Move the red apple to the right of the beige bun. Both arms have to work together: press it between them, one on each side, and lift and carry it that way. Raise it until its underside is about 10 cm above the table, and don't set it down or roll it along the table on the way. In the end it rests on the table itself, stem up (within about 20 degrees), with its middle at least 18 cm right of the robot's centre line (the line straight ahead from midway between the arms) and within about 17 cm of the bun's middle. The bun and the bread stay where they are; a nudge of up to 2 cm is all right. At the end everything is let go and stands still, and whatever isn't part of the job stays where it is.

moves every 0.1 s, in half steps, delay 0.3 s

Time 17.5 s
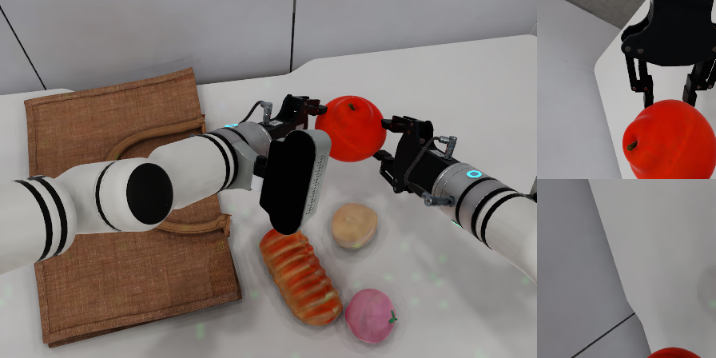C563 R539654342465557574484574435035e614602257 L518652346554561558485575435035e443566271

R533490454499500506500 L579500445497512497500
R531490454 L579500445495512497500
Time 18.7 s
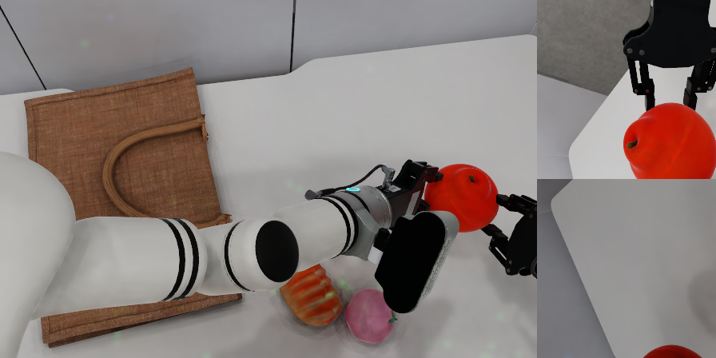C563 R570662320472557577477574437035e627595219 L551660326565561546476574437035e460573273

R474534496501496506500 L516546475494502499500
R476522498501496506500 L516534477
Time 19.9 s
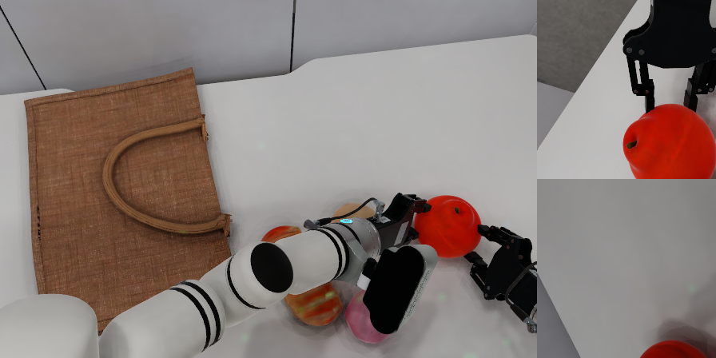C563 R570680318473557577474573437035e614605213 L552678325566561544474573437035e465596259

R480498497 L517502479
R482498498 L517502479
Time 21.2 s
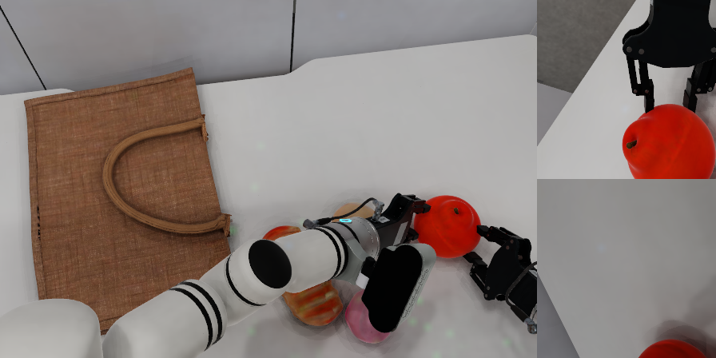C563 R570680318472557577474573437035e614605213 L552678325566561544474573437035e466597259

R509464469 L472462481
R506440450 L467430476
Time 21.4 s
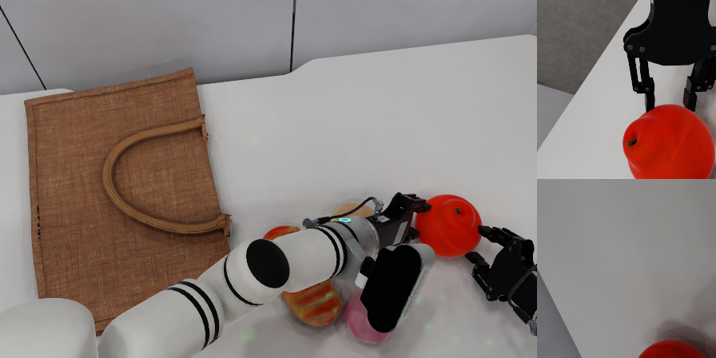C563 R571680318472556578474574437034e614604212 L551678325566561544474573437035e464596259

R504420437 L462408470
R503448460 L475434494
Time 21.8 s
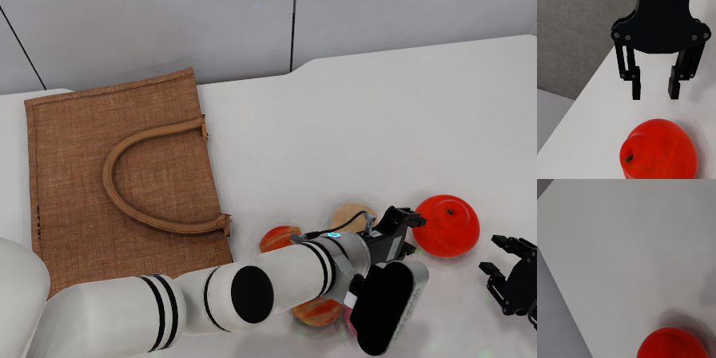C563 R572670310472556578474574438034e619598205 L547669316567562542474572435035e454583267

hold
hold
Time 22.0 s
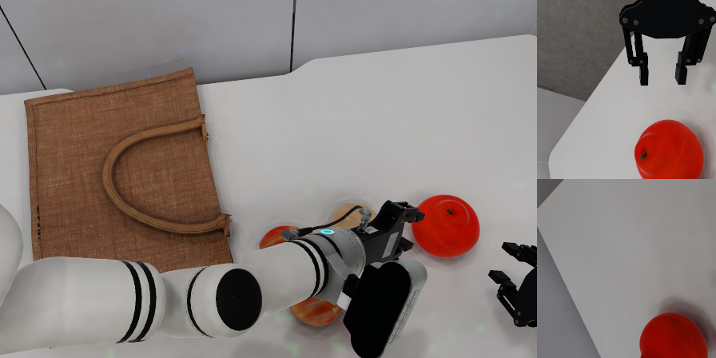C563 R572666307472556578474574438034e621594202 L545664317566561544474573437035e452576271

hold
L481500495484494498474
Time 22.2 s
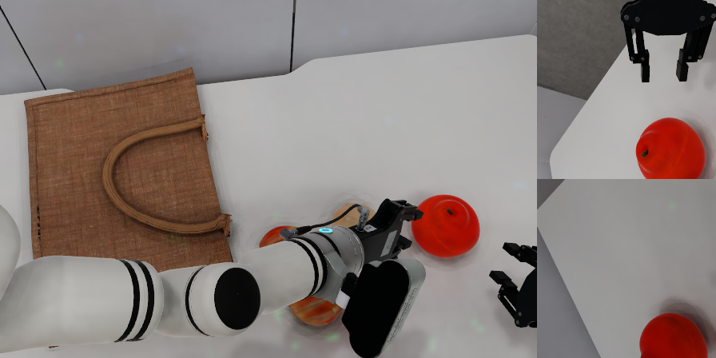C563 R573666307472556578474574438034e621594202 L545664317566561544474573437035e452576271

L463500491472488496474
L442498495472486497485
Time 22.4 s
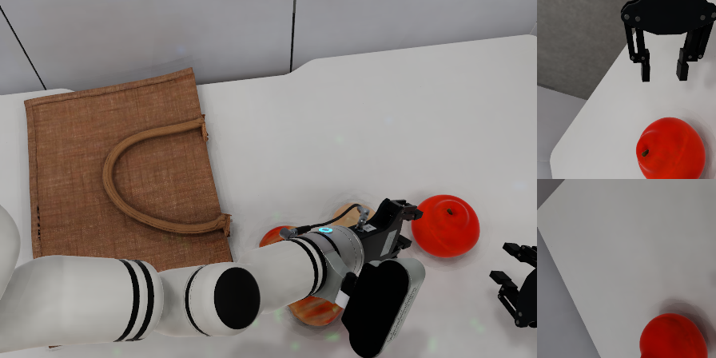C563 R573666307472556578474574438034e621593202 L545663317566561544474573437035e452576271

L430500492471486499500
L442500495481490502500
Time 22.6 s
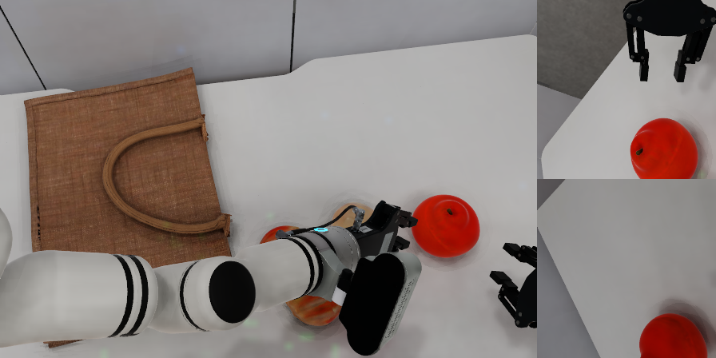C563 R573666307472556578474574438034e621593202 L542664315566563541477568431018e450574271

L442500495483490502500
L435500487479490501500
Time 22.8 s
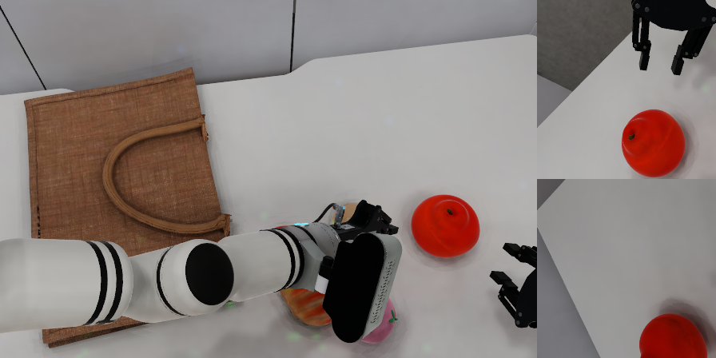C563 R573666307472556578474574438034e621593202 L537664314564567537481560423009e447571271

L430500492481490502500
L428502491481488504500
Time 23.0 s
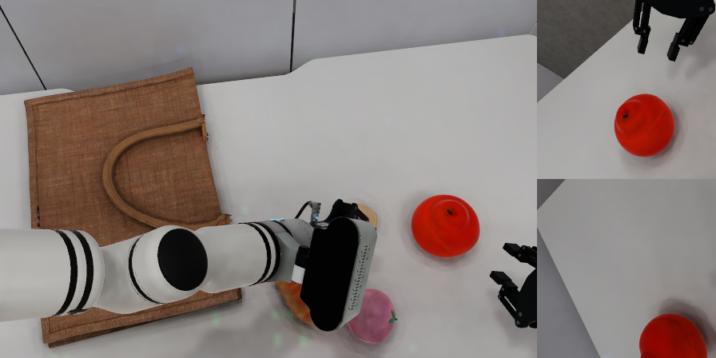C563 R573666307472556578474574438034e621593202 L531664313563570534484555418009e443567271

L427502487479486503500
L430500490482490506500
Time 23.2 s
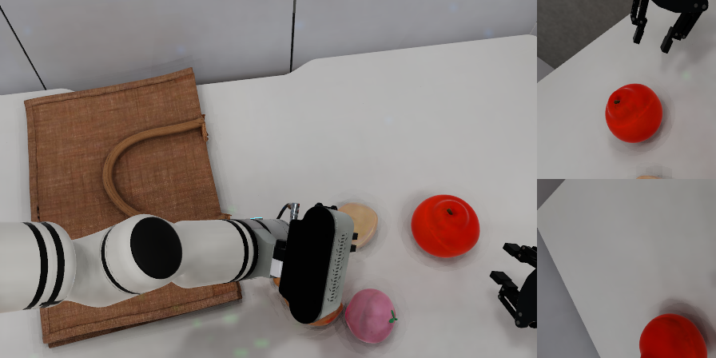C563 R573666307472556578474574438034e621593202 L524664312561573531487548414009e440565270

L431508488482490508500
L429516489480488508500
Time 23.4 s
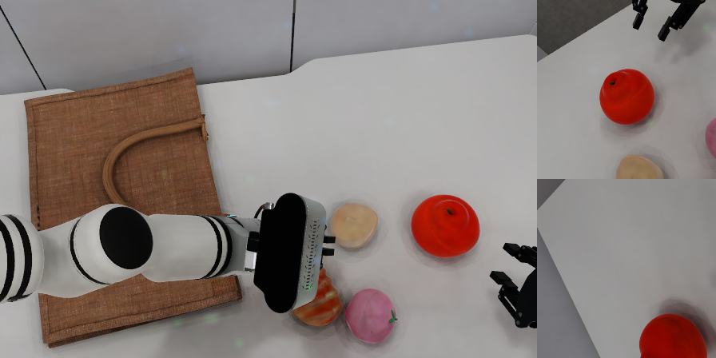C563 R573666307472556578474574438034e621593202 L518664311560575528491541409009e436562269

L434516491482488508500
L454536493481486510500
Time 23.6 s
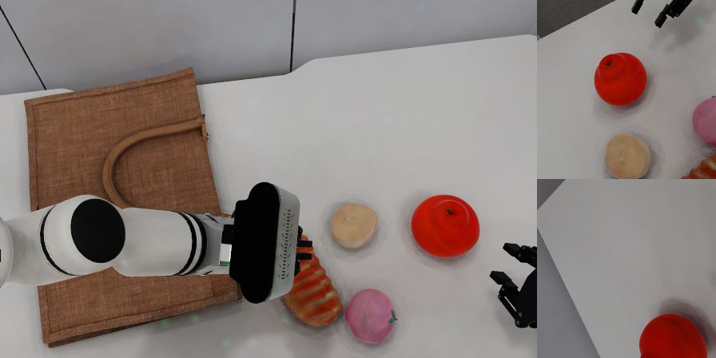C563 R573666307472556578474574438034e621593202 L511664309557578525494534406009e433560268

L468558495481488512500
L486554490484492508500
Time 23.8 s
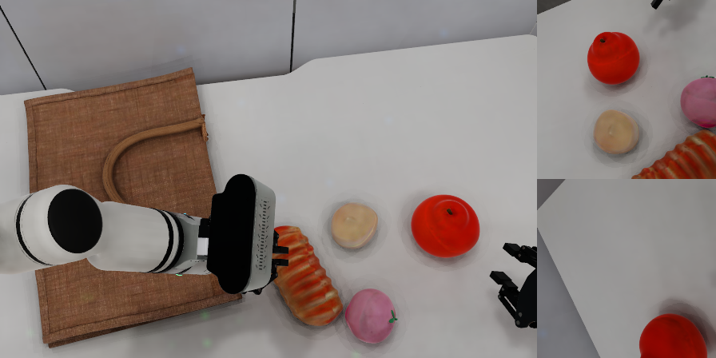C563 R573666307472556578474574438034e621593202 L504666308554582521497527404009e432559267

L498548489486492509500
L501544494485492511500
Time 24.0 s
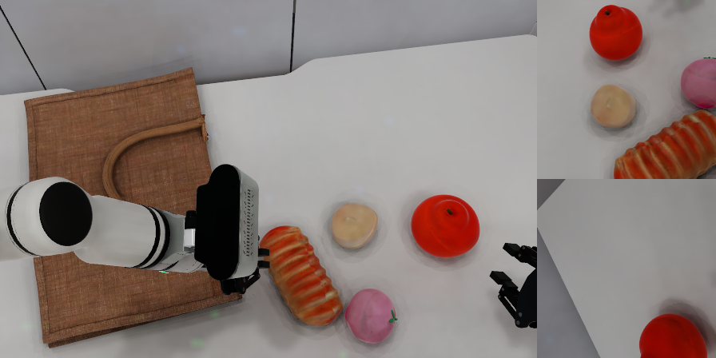C563 R573666307472556578474574438034e621593202 L499670308549585519502520402009e432560267

L506538493487496511500
L507528496490496508500
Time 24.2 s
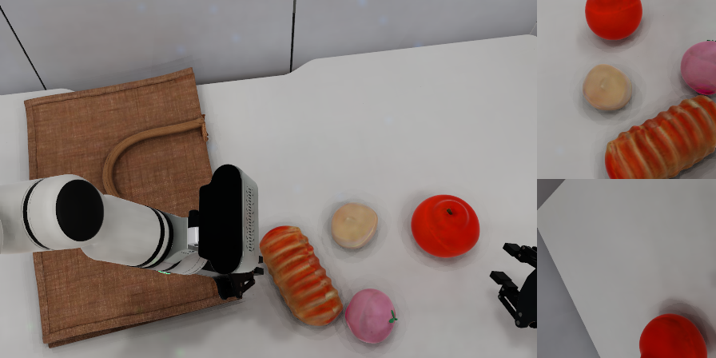C563 R573666307472556578474574438034e621593202 L497675308546588515506514401009e435563268

L507522496492496508500
L503520497489494510500e526518504
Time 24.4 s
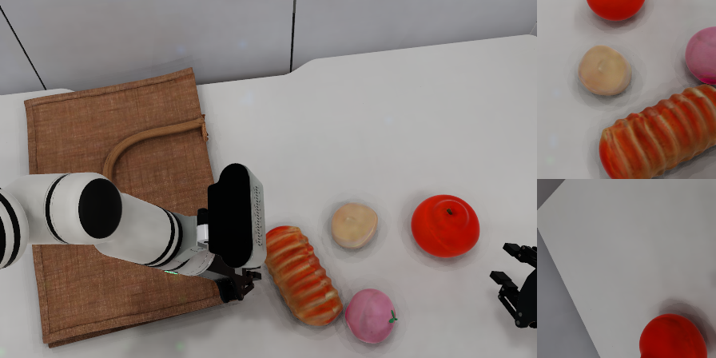C563 R573666307472556578474574438034e621593202 L497679307541590512509509401009e438566269

L505518495492496508500
L503518495492496508500
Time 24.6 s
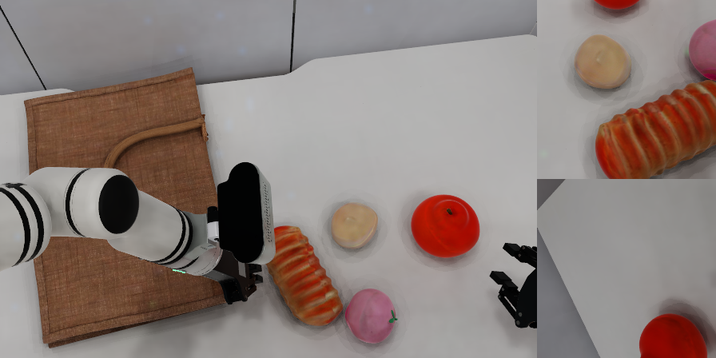C563 R573666307472556578474574438034e621593202 L497682307538592510511506401009e441567270

L503516495492498508500
L506514499e512524495
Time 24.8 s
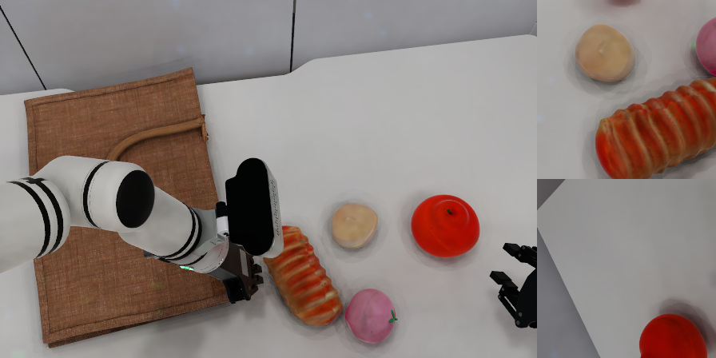C563 R573666307472556578474574438034e621593202 L497684307535593508513503401009e444569271

L505514495e498530489
L494516490
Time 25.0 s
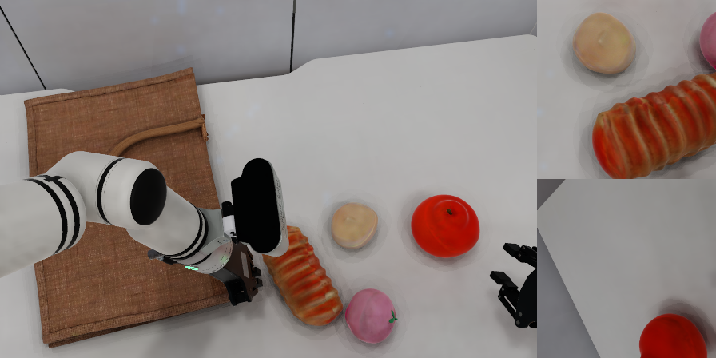C563 R573666307472556578474574438034e621593202 L497686307532595506515501401009e447570271

L497508493
hold
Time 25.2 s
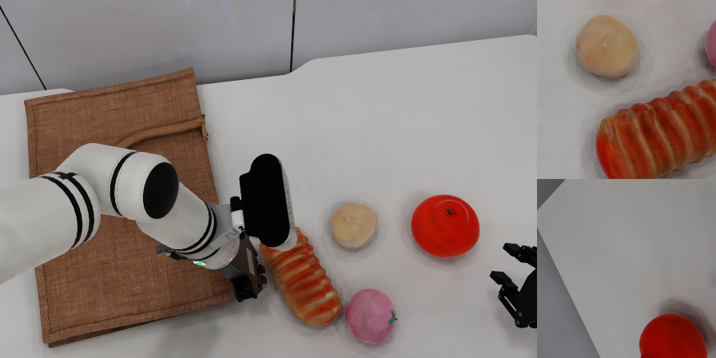C563 R573666307472556578474574438034e621593202 L498686308531595505515501401009e448572271

hold
hold
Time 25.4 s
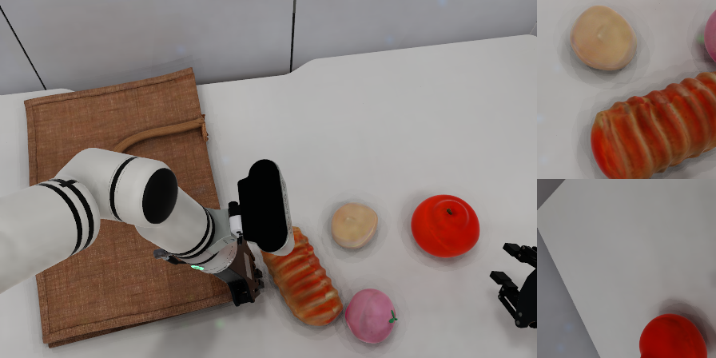C563 R573666307472556578474574438034e621593202 L497687307531595505515500401009e447574271

hold
hold
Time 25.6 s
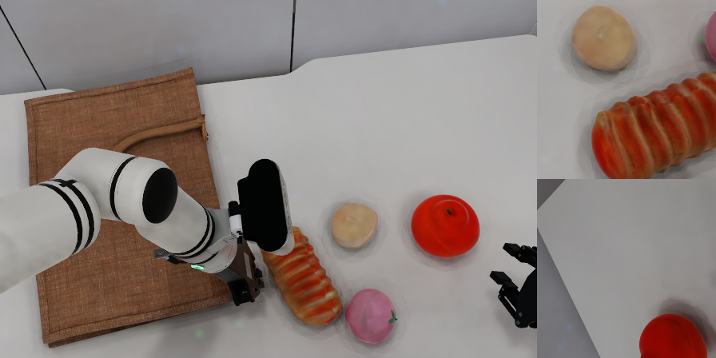C563 R573666307472556578474574438034e621593202 L497688307531595505515500401009e447574270

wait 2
L492500498
L484500496
L477500495
L473498492500504500500e469512484
L471500483500510500500e464516479
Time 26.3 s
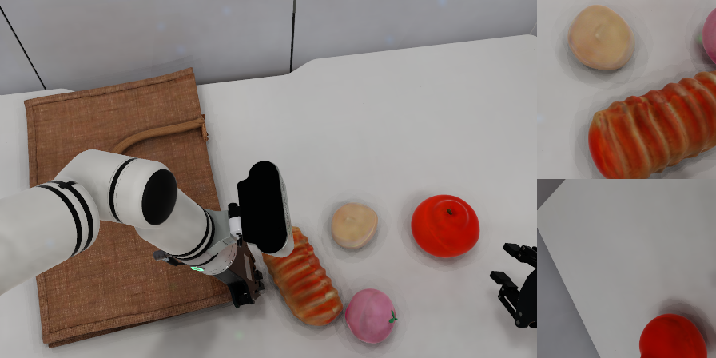C563 R573666307472556578474574438034e621593202 L497688306531595504515500401009e447574270

L464506471500514502500
L464502469500516502500
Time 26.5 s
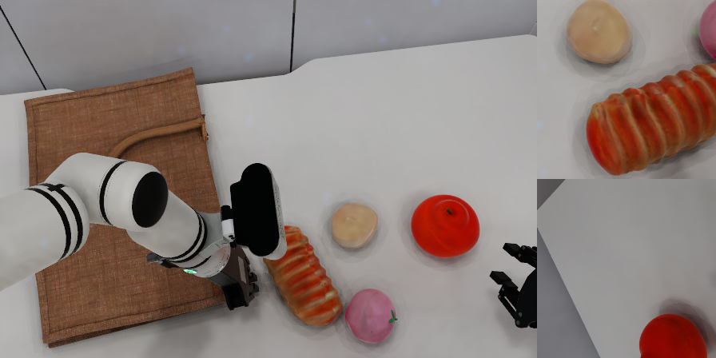C563 R573666307472556578474574438034e621593202 L495687306531595504514500401009e445574269

L465498475500516500500
L462498477500516500500e468510478
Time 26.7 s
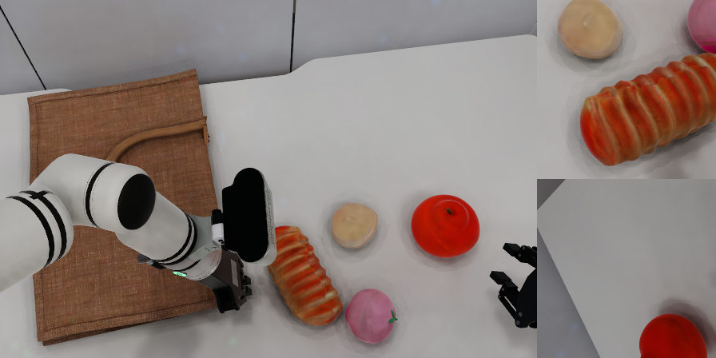C563 R573666307472556578474574438034e621593202 L492688303531595503509500400009e442576267

L464500477500514500500e471512477
L465504475500512502500
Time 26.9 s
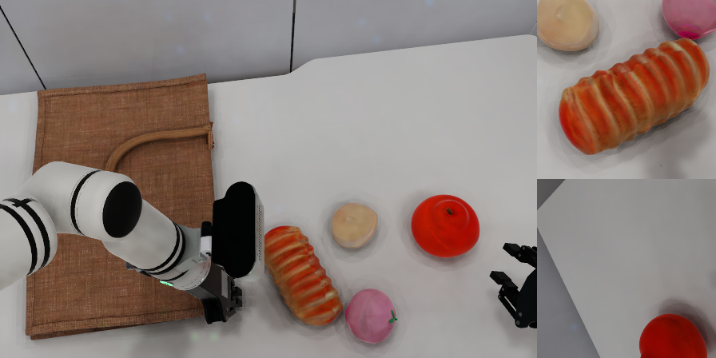C563 R573666307472556578474574438034e621593202 L489688300531595501502500400009e439576266

L472502481500510502500
L478498489500508500500
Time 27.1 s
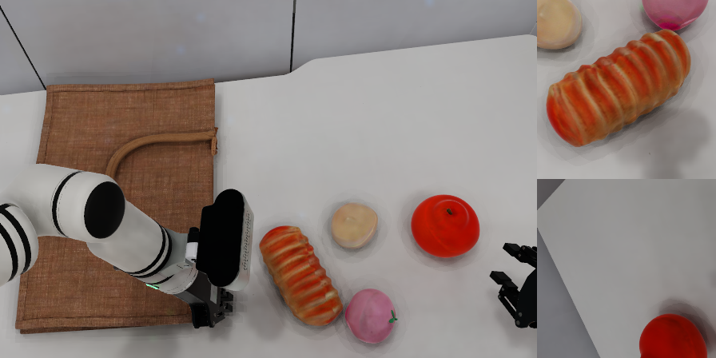C563 R573666307472556578474574438034e621593202 L486687298532595499496500400009e436576264

L481498492500506500500
L485500494500504500500
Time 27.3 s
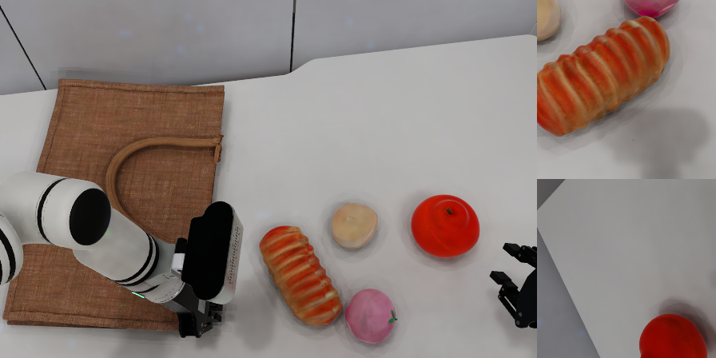C563 R573666307472556578474574438034e621593202 L483688296531595497491500400009e434577263

L491500496500504500500
L501496496
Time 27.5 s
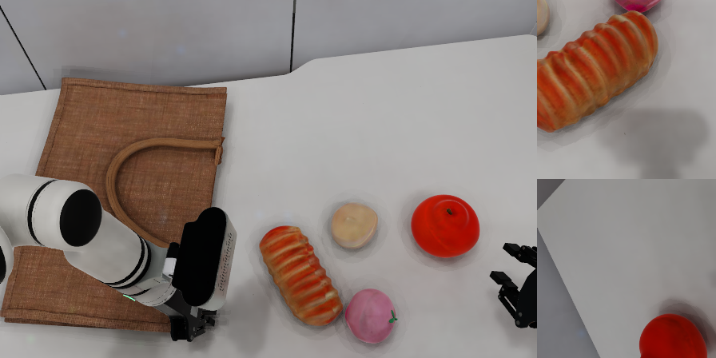C563 R573666307472556578474574438034e621593202 L481688294531595497488500401009e432577262

L511494498
L516470500e493486503
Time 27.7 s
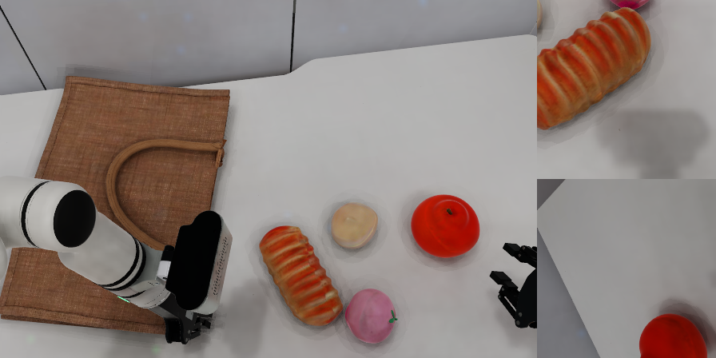C563 R573666307472556578474574438034e621593202 L480688294531595496486500401009e432577261

L518446502e485470505
L507418504
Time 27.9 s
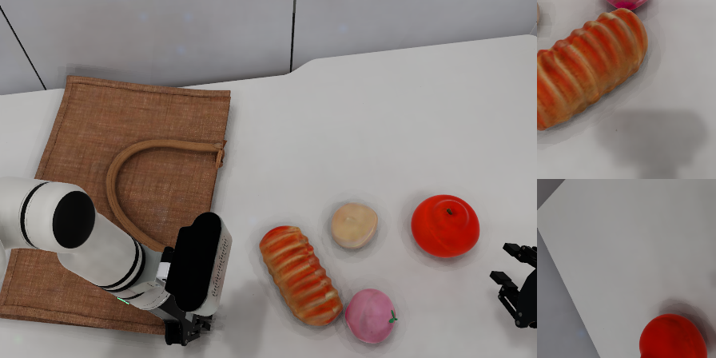C563 R573666307472556578474574438034e621593202 L480688293531595496486500401009e432577261

L501400504
L496434509
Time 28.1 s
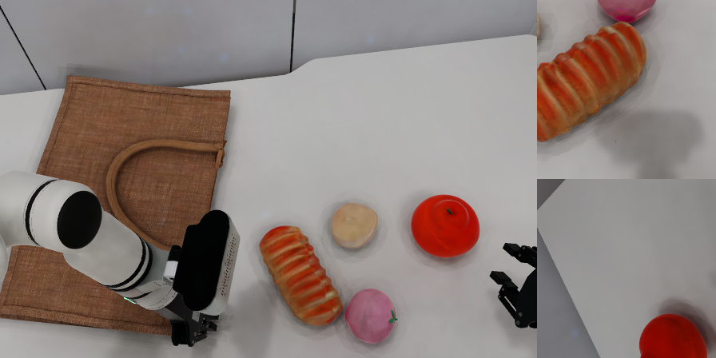C563 R573666307472556578474574438034e621593202 L483684293531595495486500401009e431574262

L492478508
L496498501
